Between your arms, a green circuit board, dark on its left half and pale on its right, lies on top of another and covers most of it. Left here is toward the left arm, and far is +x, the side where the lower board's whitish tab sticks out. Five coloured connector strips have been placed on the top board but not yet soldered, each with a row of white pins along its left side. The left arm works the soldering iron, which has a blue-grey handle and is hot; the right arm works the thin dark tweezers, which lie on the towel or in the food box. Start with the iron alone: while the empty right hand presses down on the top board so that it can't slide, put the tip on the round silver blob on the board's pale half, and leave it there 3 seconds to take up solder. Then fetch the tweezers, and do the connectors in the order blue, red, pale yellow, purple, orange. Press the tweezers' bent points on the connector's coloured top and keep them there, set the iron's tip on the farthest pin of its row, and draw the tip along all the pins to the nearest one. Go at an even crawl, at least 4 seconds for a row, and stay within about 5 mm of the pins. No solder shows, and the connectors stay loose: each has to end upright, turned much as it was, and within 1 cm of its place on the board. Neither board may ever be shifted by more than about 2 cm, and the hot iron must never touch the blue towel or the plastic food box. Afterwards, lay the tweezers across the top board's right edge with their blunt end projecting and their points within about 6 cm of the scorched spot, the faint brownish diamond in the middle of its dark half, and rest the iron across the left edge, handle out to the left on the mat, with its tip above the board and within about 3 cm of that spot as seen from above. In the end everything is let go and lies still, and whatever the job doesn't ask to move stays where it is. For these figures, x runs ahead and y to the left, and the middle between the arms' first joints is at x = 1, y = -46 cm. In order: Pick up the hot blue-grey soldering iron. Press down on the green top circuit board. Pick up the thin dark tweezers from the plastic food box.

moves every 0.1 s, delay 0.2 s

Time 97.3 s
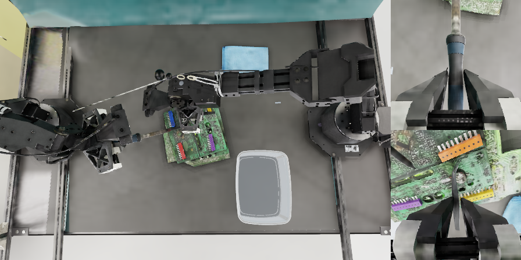C579 R498685297518598499499502600005 L443671271534593512531501405018

R516495480498476518496 L495522501
R513496483498481515496 L496525502
R508499489499489510496 L495529501
R503502493499494506496 L493531501
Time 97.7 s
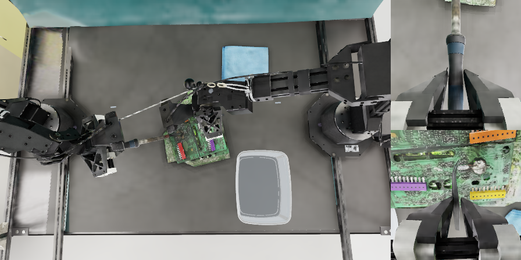C579 R505686291500600498470501595005 L442678270538592510529499404018

R499505496500497503496 L492531500
R497507497 L492530500
R498508497 L493531501
R499509496 L493532502
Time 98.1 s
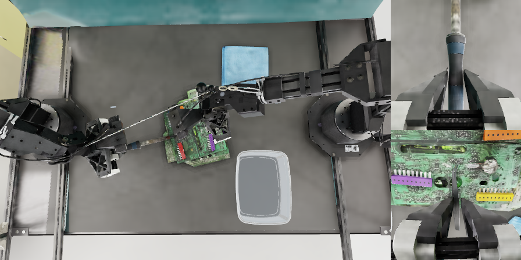C579 R506688291495600498466500594005 L441687269539592510529498404018

R499508496 L494530503
R499505496 L493529503
R499504496 L493522503
R499503497 L492516503
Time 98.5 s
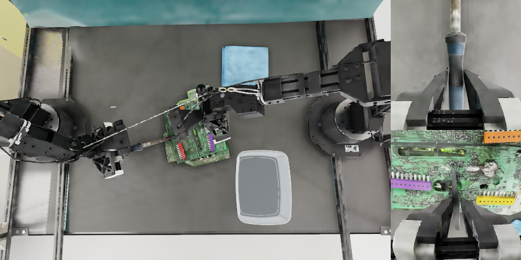C579 R505689291495600498466500594005 L441694269539592510529498404018

R499502497 L493509503
R499503497 L493507503
R499501497 L493506503
R499500498 L493506503
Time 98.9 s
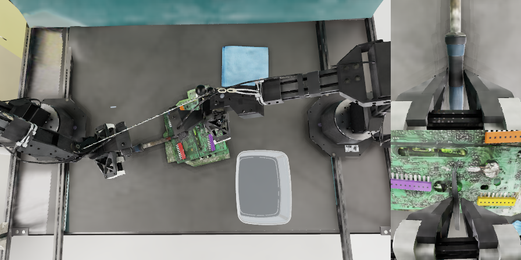C579 R505690290495600498465500594005 L441698269539592510528498404018

L493505504
L493505504
L495504503
L497503502
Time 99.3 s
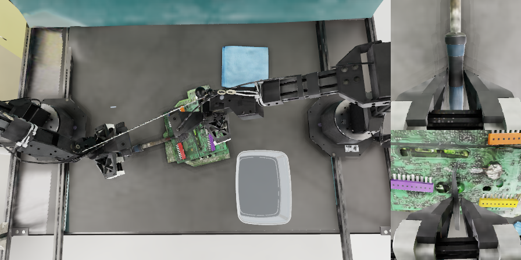C579 R505690290495600498465500594005 L440698269538592510528499404018

L499501501
hold
hold
hold
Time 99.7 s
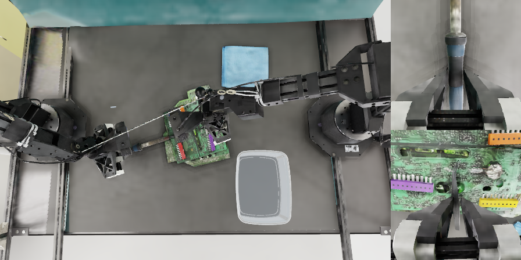C579 R505690290495600498465500594005 L439699269537592510529499404018

hold
R499500500500500501523 L500501501500500500519
R499500500500500500523 L500500501500500500518
R500500500500500500516 L501500500500500500515
hold
L501499500
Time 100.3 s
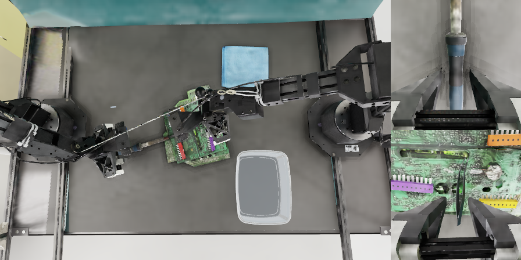C579 R505690290495600498465500594025 L439699269537592510529499404034

hold
R500489500 L501489500
R500480500 L501480500
R500470500498501505500 L501468500
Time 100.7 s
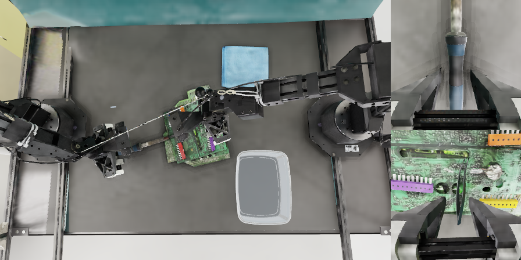C579 R506690290496600498465500594026 L438699270536593511529500404035

R499462501497502509500 L500462499
R503459503494504519500 L495457500
R508460505491505527500 L491453500
R509462507490507531500 L490459499
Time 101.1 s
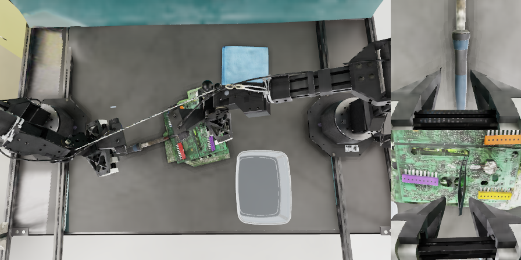C579 R505681289489599496465500594026 L437690271536593512529501404035

R509465507490507531500 L492465498
R508476506492506522500 L497478497
R506486505495505513500 L501486496
R505496504497504505500 L504492495
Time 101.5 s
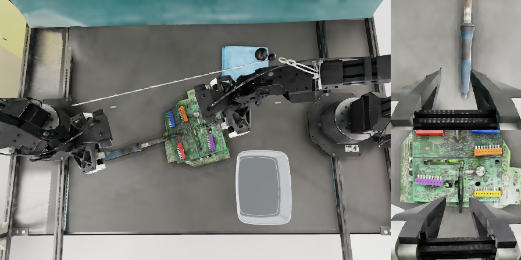C579 R507669290455588486469499595026 L432678272535593512530501405035

R504500503498503502500 L504493495
R503501502 L505493495
R502501502 L505494495
R502501503 L504495496
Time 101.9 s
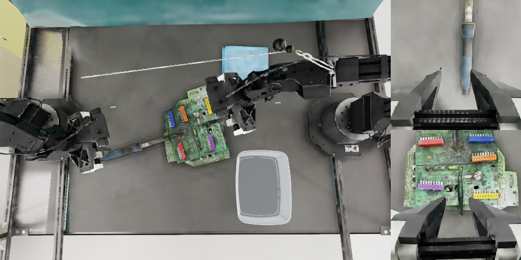C579 R508666290448584484472500596026 L432677272536593511530500405035

R503501503 L502497497
R502501503
R501501502
hold
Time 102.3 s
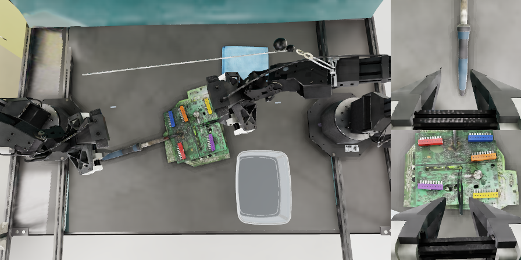C579 R508666290447584484473501596026 L433676271537592511529499404035

hold
hold
hold
hold
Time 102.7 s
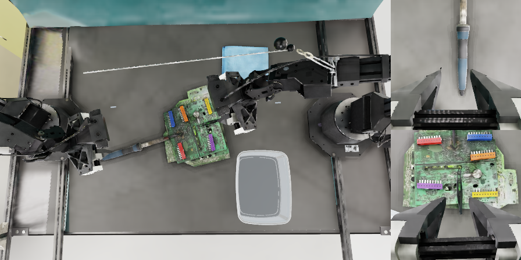C579 R508666291447584485473501596026 L433676271537592510529499404035

hold
hold
hold
hold
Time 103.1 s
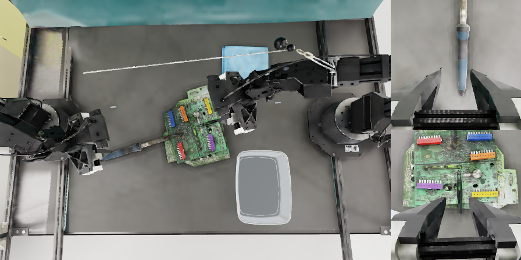C579 R508667291447584485473501596026 L433676271537592511529499404035

hold
hold
hold
hold
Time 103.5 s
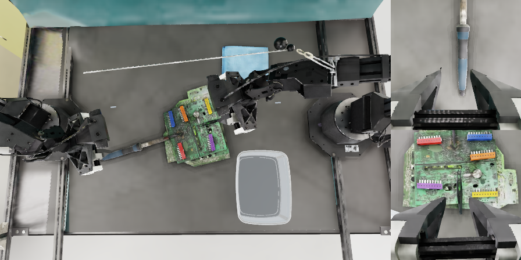C579 R508667291447584485473501596026 L433676271537592511529499404035

done
